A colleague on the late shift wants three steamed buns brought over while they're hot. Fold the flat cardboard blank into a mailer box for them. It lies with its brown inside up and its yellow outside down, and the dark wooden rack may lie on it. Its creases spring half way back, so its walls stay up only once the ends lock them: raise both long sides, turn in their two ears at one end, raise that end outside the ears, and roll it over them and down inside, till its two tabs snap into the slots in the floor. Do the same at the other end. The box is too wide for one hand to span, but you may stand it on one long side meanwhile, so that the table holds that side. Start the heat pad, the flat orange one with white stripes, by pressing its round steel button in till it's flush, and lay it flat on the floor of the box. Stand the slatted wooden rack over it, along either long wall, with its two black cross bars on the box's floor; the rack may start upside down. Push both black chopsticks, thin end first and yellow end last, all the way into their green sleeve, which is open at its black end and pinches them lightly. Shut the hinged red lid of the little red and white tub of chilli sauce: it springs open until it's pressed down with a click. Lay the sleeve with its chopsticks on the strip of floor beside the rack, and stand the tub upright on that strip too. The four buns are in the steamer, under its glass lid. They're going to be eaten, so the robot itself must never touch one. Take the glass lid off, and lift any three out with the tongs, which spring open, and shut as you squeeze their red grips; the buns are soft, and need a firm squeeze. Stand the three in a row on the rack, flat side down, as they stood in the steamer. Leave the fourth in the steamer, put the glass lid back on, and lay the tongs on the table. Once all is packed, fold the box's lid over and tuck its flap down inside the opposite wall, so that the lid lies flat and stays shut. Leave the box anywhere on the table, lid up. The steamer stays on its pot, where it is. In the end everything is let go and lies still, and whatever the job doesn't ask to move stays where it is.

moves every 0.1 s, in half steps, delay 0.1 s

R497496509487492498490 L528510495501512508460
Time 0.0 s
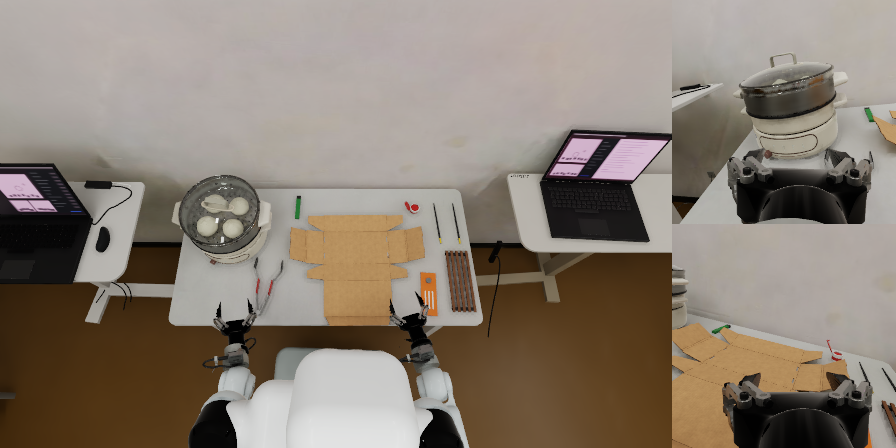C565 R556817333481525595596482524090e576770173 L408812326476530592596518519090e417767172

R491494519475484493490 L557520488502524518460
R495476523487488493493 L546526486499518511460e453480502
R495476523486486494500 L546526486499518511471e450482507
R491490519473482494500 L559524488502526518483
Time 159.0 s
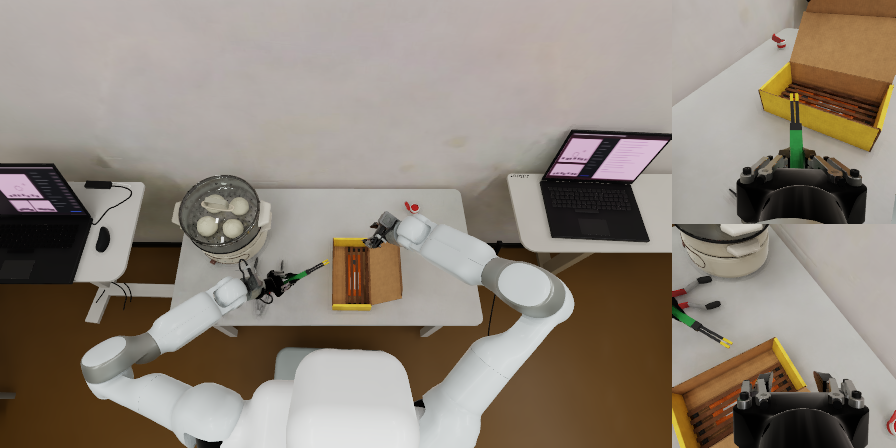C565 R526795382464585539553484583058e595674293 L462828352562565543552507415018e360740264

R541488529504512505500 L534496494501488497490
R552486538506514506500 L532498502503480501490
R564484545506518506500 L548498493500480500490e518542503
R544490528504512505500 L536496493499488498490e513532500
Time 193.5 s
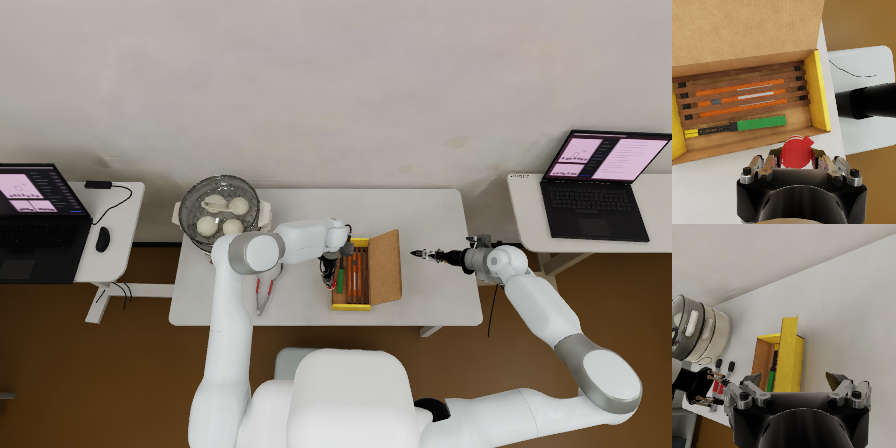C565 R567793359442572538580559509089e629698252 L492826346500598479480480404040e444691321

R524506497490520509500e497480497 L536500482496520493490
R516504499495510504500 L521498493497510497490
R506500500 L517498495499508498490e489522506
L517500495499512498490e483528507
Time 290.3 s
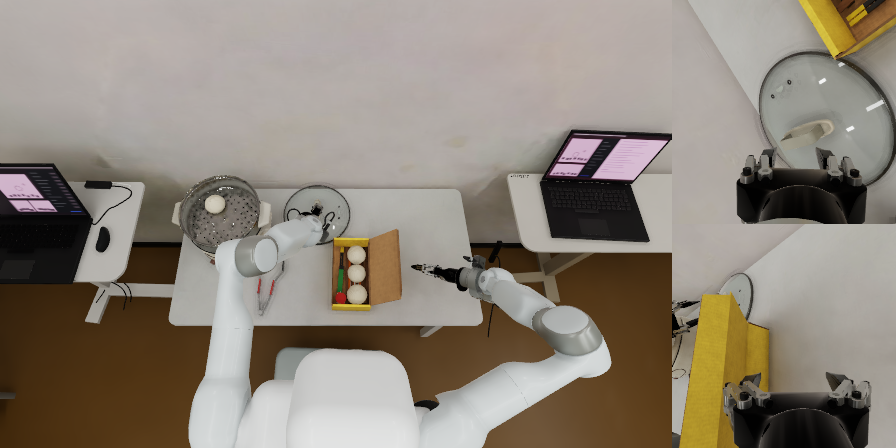C565 R573826357443571541577564497089e621697274 L476829421506576565438554443056e441704324

L495500497505578568500
L499498498506578565500
L499500498507578567500e494498500
L497500499503542537500e492500501
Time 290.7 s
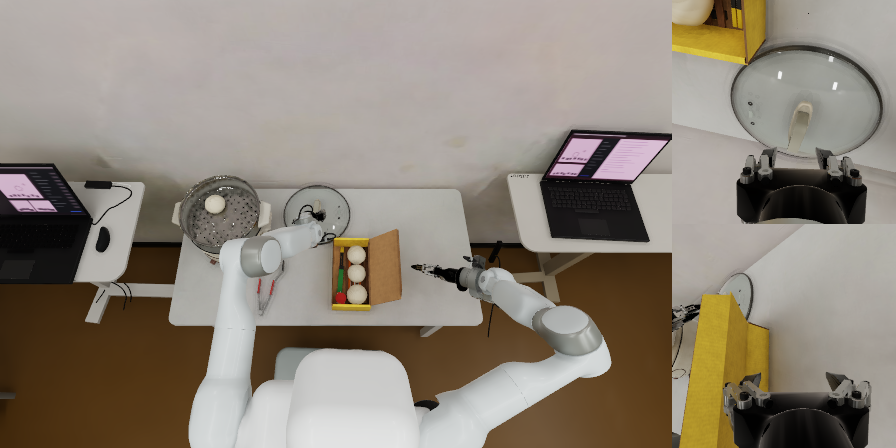C565 R573826357443571541577564497089e621697274 L476829420506576565401510497056e444703324

L501502497499508504500
L503500497
hold
hold
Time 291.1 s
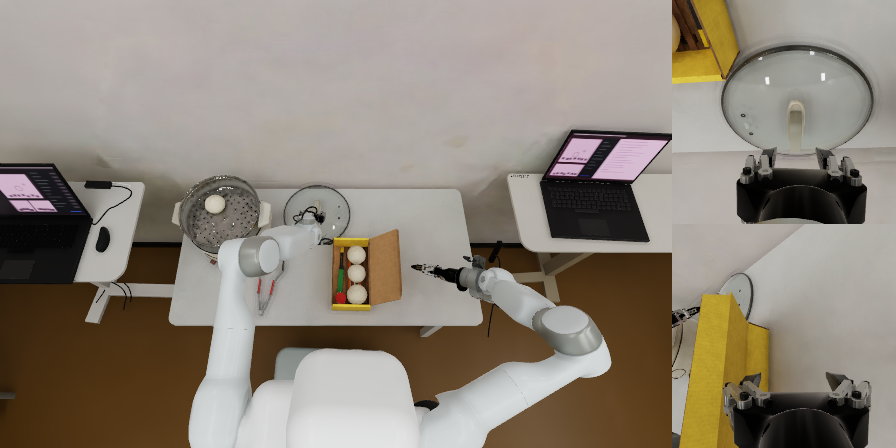C565 R573826357443571541577564497089e621697274 L476829419506576565400501508056e443704324

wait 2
L501520516
L502540533
L502530525
L502522527e480550502
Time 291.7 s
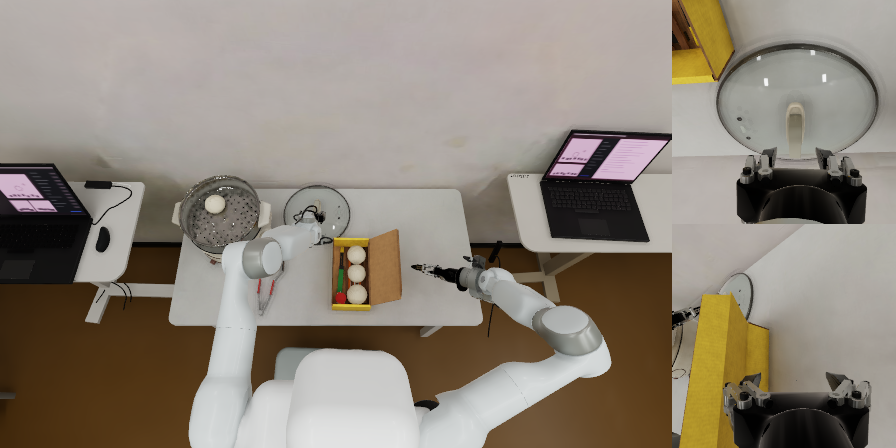C565 R573826357443571541577564497089e621697274 L476834422507577564400502509056e443710324

L503524530e477560501
L500530525
L504514518
L505510517
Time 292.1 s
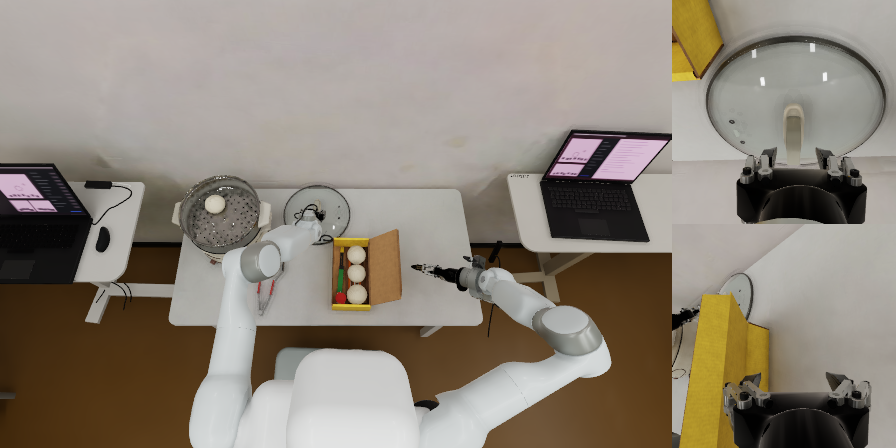C565 R573826357443571541577564497089e621697274 L476839427506576564400501509056e441719324

L507512515e486540496
L504514513e480542496
L500514513
L502510512
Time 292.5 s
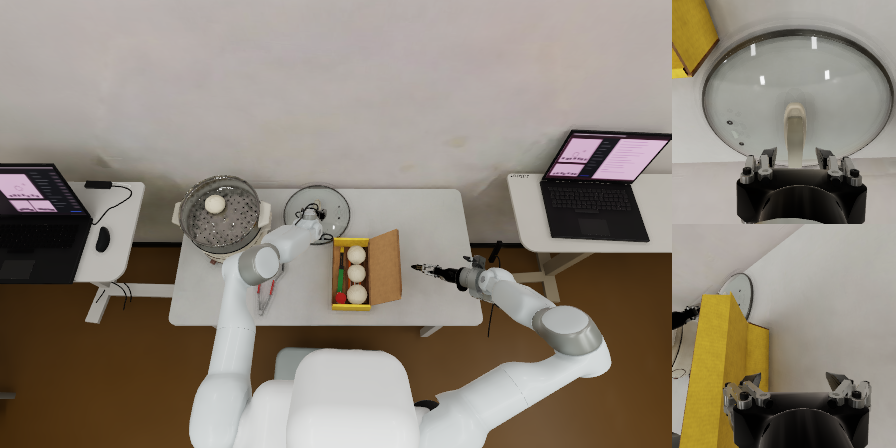C565 R573826357443571541577564497089e621697274 L477842429507576564400501509056e439725324

L504510511
L506510511e496532495
L503508510e490530495
L499504504499496498460
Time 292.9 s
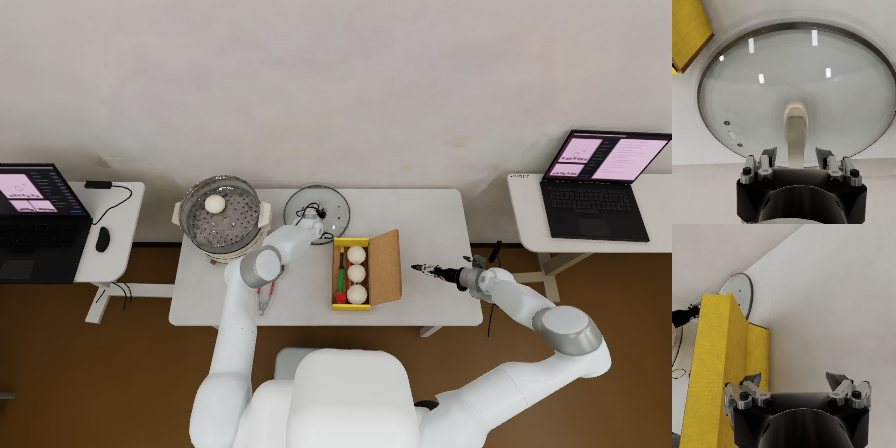C565 R573826357443571541577564497089e621697274 L477844431507576564400501510056e440730323

L499500503500498500460
L501498502500500500460
L501500502500500500475
L501500502500498500481
